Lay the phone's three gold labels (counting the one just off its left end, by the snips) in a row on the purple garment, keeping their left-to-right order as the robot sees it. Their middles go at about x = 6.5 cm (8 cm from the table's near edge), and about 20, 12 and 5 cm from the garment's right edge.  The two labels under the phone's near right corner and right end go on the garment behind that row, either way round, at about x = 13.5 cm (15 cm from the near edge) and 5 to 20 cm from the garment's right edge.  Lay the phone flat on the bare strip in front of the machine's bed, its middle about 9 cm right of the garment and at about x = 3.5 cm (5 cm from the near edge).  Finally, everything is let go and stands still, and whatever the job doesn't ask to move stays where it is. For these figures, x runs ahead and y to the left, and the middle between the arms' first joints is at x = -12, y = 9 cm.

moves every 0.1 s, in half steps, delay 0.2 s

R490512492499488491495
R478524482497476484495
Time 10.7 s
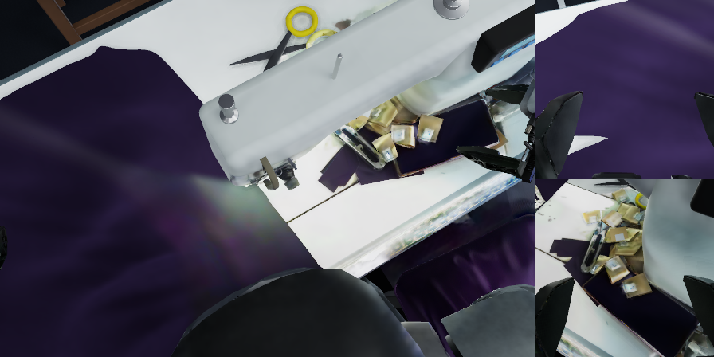C577 R563651305429557540551504586082e587617241 L406656269490561578599496515082e445632205

R470534477497468478492
R467534479497466476495
R466534482500466475492
R465532484500466475494
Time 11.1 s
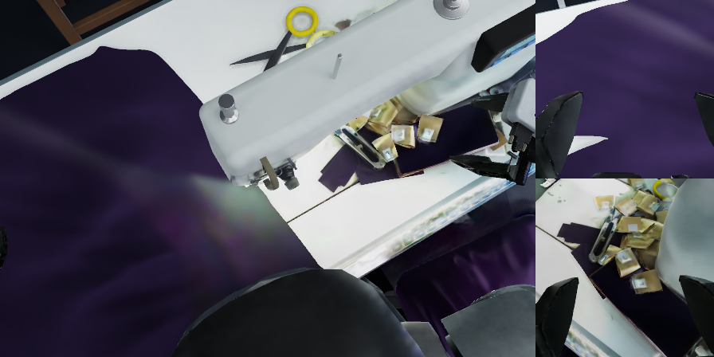C577 R560655302430565530540501592074e587616242 L406656269490561578599496515082e445632205

R463532492502466475492
R461532496502466475494
R460532501504466476492
R461534504504466476494
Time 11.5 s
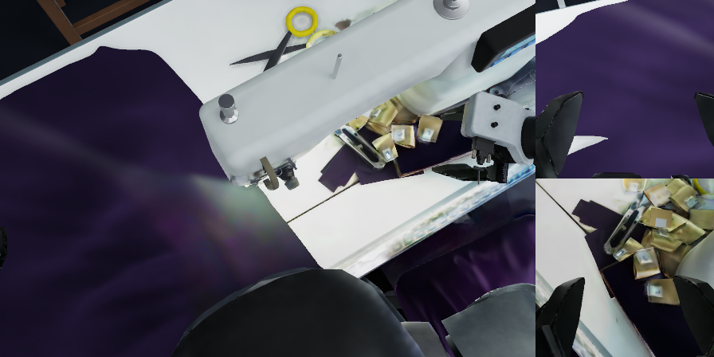C577 R552661300436575515518496598063e586616248 L406656269490561578599496515082e445632205

R476524503501478484500
R480522502501482484494
R484520505503484484495
R478518510505482485500
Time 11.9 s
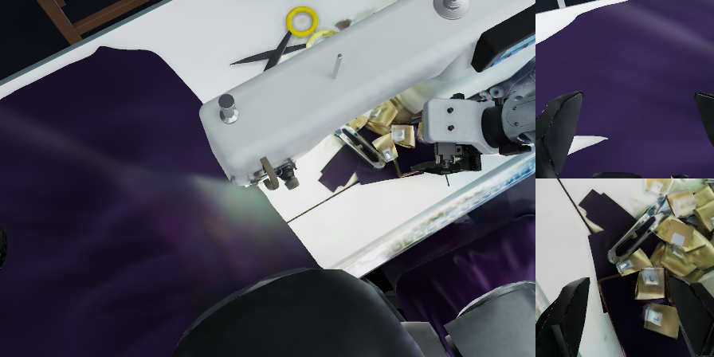C577 R547665301443582506501493600056e585616254 L406656269490561578599496515082e445632205

R486514504504488489500
R491512503503490491494
R490510505503490491494
R485508508505488491500
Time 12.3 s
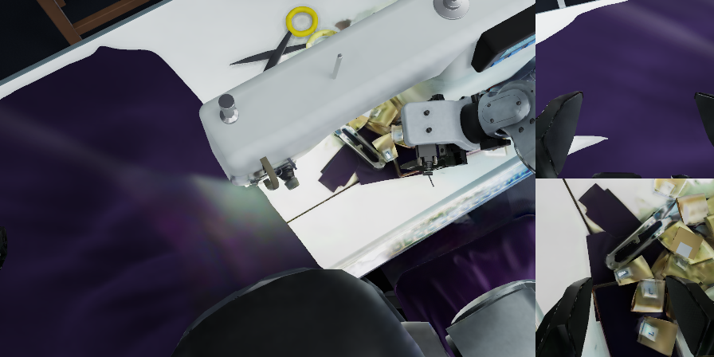C577 R544668301447585503493491599053e583617257 L406656269490561578599496515082e445632205

R489508507503490491500
R489508507505490491500
R489508507505490491500
R494506506502494494500
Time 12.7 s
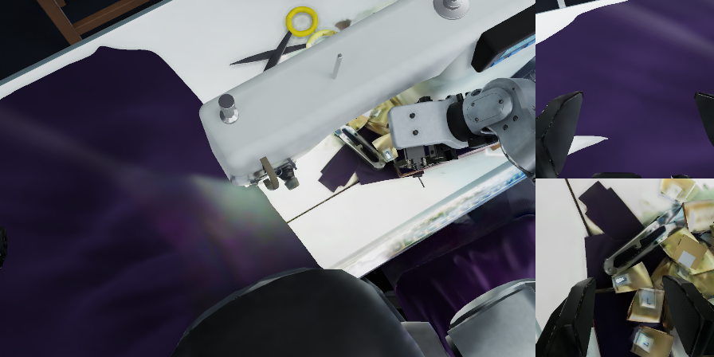C577 R541669302451587502485490598049e582618259 L406656269490561578599496515082e445632205

R498502506
R501500504
hold
R499498504
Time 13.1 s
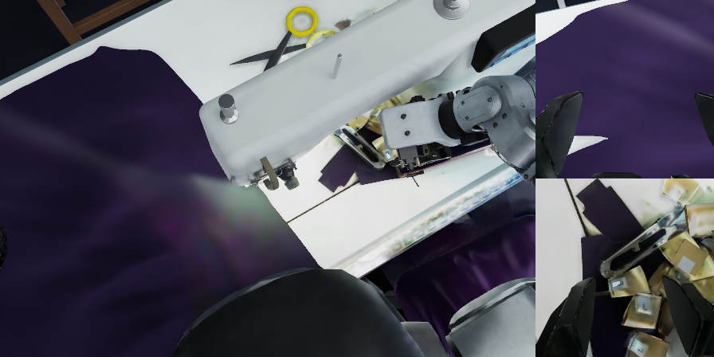C577 R540670303453588501483490598049e581618261 L406656269490561578599496515082e445632205

R499498504
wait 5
R504512501500496500500
R506526502500494500500
R506536502500494500500
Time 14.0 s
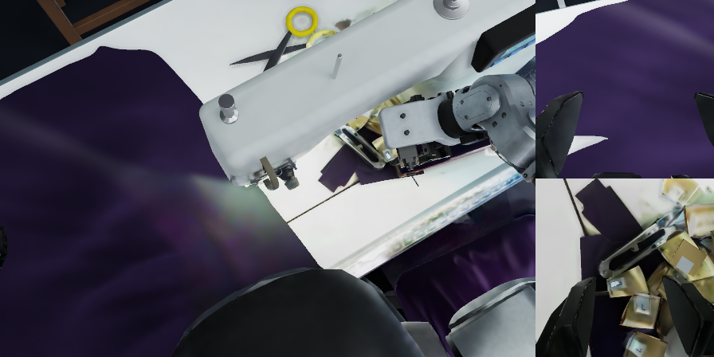C577 R540670303453588501482489598049e581618261 L406656269490561578599496515082e445632205

R504538499500494500500
R503532499
R501526498
R499516497
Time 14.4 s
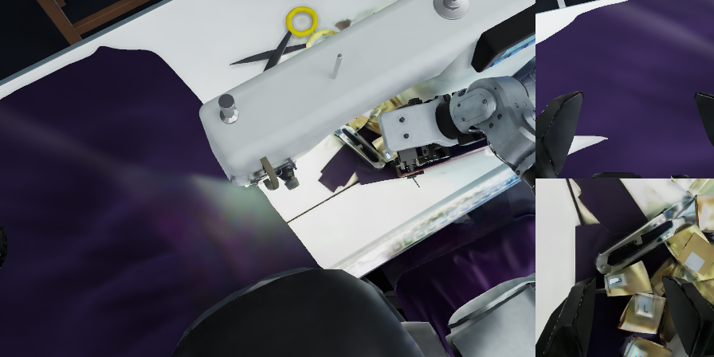C577 R542676304454589500478489597049e579620262 L406656269490561578599496515082e445632205

R497508497
R497504497
R497502497
R495502496499500502460
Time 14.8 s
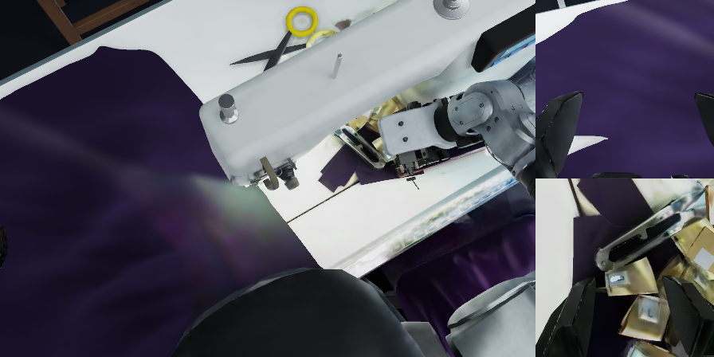C577 R542678304455589500478489597049e578621262 L406656269490561578599496515082e445632205

R495502496499500502460
R497502497499500502463
R499502497500500500463
R499500497500500500464
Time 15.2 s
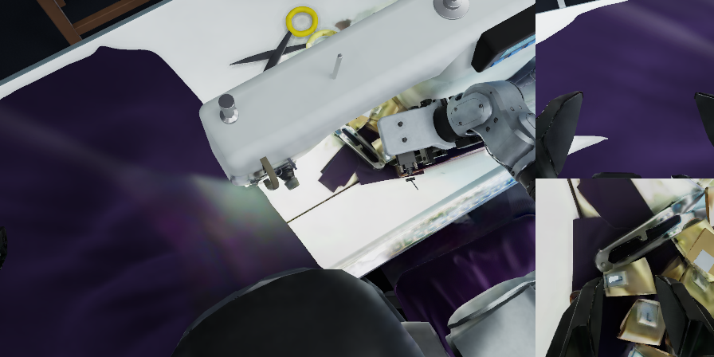C577 R542678304454589500478489597037e578621262 L406656269490561578599496515082e445632205

R495486496
R492470497
R492452497
R494440500
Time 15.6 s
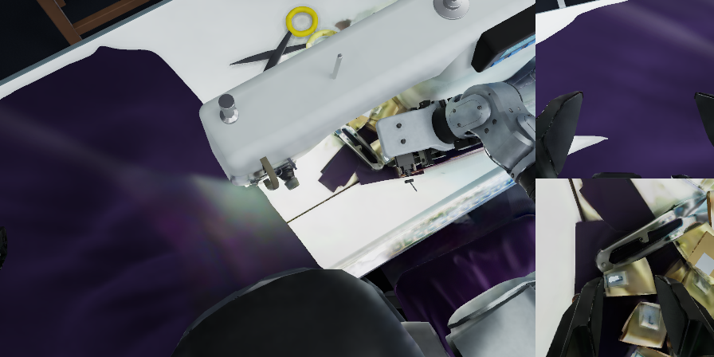C577 R541677303454589499477489597037e579620262 L406656269490561578599496515082e445632205

R496458501
R497478503
R499492504
R501494503
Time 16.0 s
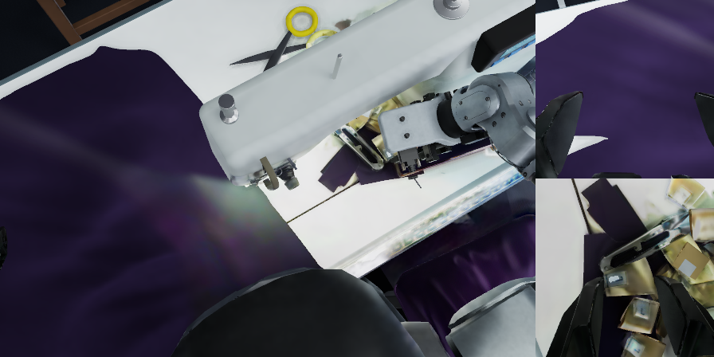C577 R540670302454589500478489597037e581618261 L406656269490561578599496515082e445632205

R501496503
R501496503
R501496503
hold
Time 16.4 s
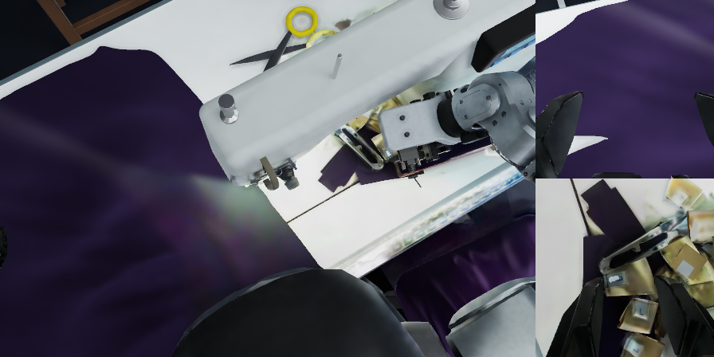C577 R540670303454589500478489597037e581617261 L406656269490561578599496515082e445632205

hold
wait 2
R488500479499498504490
R474500458496498507490
R457498444497496509490
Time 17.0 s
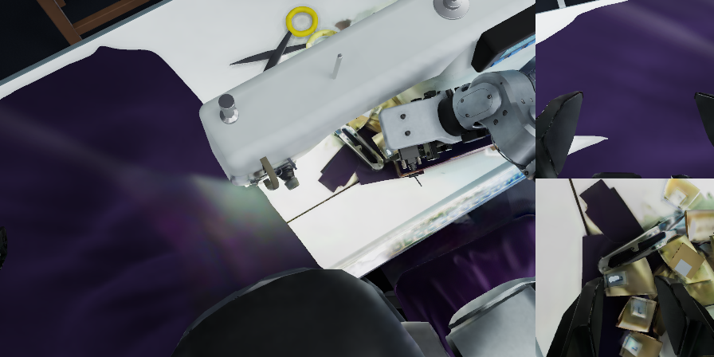C577 R540669302454589499478489597037e581617261 L406656269490561578599496515082e445632205

R448498441496496511490
R442498441496496513490
R438500439494496513490
R452500453495498509490
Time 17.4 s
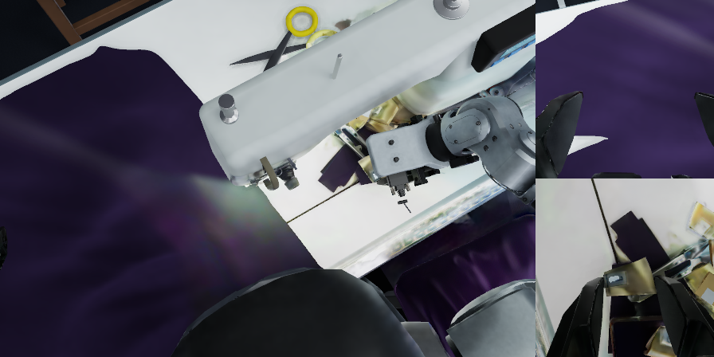C577 R534669293450586496476490597037e583618257 L406656269490561578599496515082e445632205

R452502453496498507490
R445504448495498509490
R444504448495496509490
R442502447495496509490
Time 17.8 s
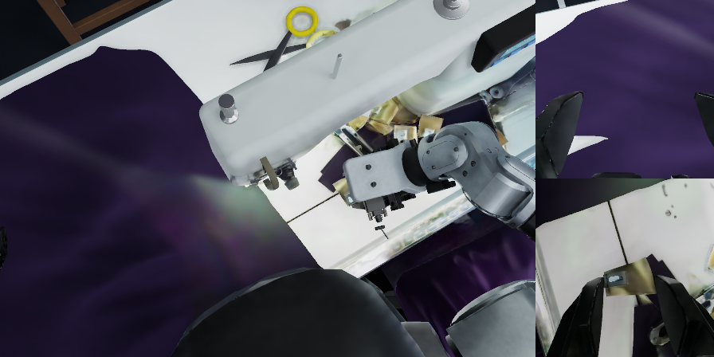C577 R525669285444583493476492597037e582621255 L406656269490561578599496515082e445632205

R436502445493496508490
R440502446493496508490
R437504448493494508490
R433504448495494509490
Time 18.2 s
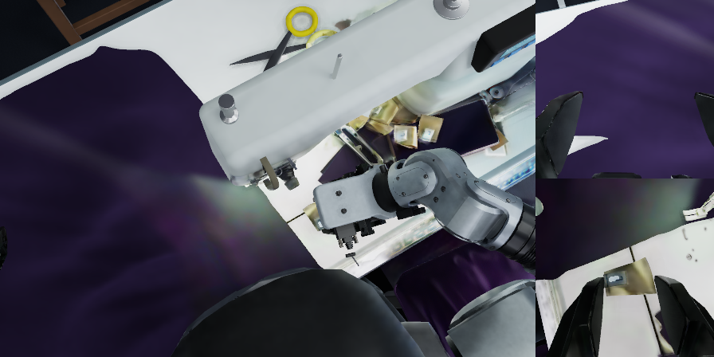C577 R513669275439579489475494597037e578626255 L406656269490561578599496515082e445632205

R440502457495496509490
R442504458493496508490
R434502457493496508490
R434502457495494509490
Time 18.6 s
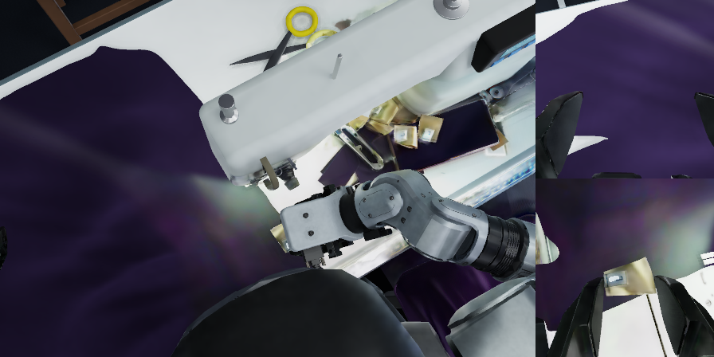C577 R504669269436576486473495596037e573631256 L406656269490561578599496515082e445632205

R437506456496494507490
R431506454493494508490
R434504457495496509490
R434504457494496506490
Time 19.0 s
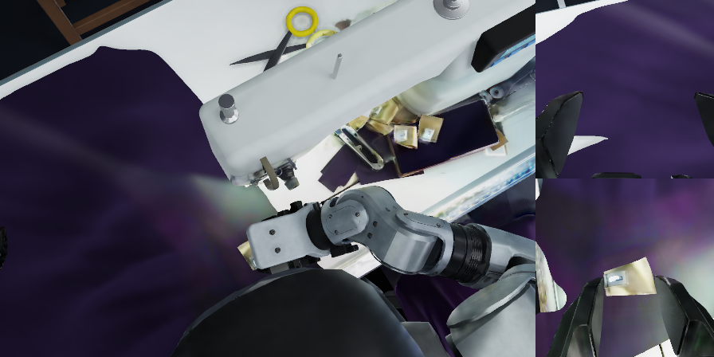C577 R492669264432571482472497596037e565637257 L406656269490561578599496515082e445632205

R430502456496494507490
R436500458496494507490
R439504457496494507490
R438502458495494509490
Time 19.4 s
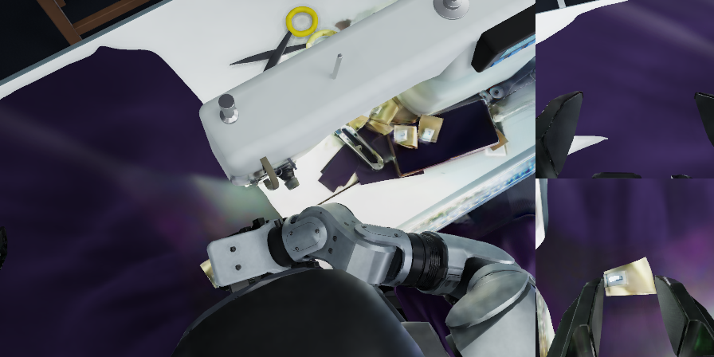C577 R480669258429567479471499596037e555641257 L406656269490561578599496515082e445632205

R438498458497494509490
R458498469499494508490
R465504474500494506490
R468508475500494506490
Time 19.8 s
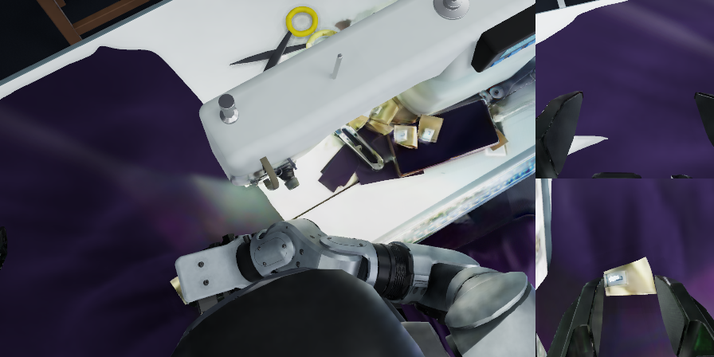C577 R471670253427564477471501596037e548643255 L406656269490561578599496515082e445632205

R467508472500494506490
R473506474500494506490
R478498478500494506490
R483498482500494506490
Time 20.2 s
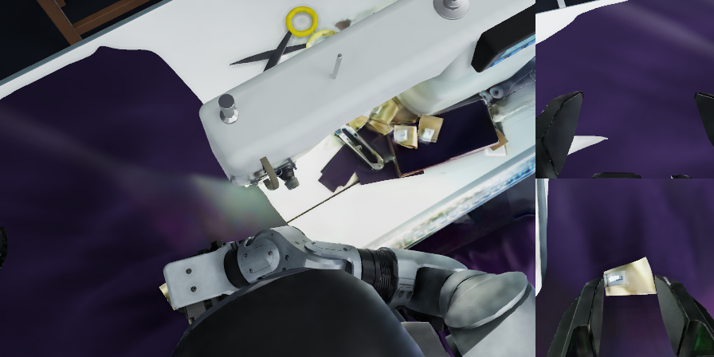C577 R468673251426563476471502596037e545643254 L406656269490561578599496515082e445632205

R487502481500494506490
R487504481501494504490
R489506482501494504490
R490504480501494504490
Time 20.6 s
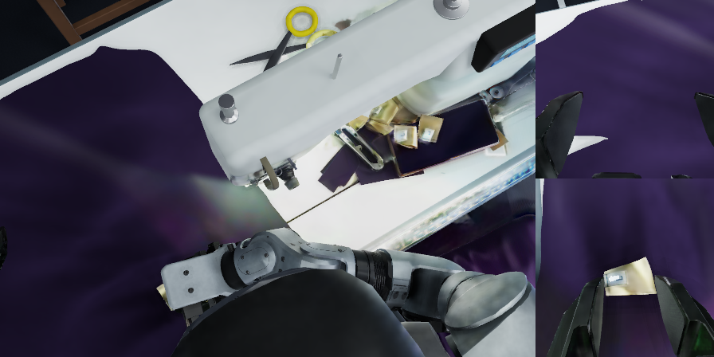C577 R467675251426563477471501596037e544643253 L406656269490561578599496515082e445632205

R488498479500494506514
R490496480499494504513
R492496480499494502511
R492494480499494502500
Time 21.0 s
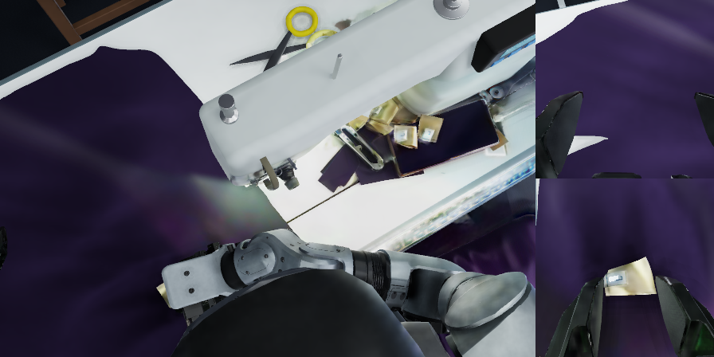C577 R466677251425562477471500596042e544644253 L406656269490561578599496515082e445632205

R492492480499494504500
R490492480499494504500
R492492485499494504500
R495494490
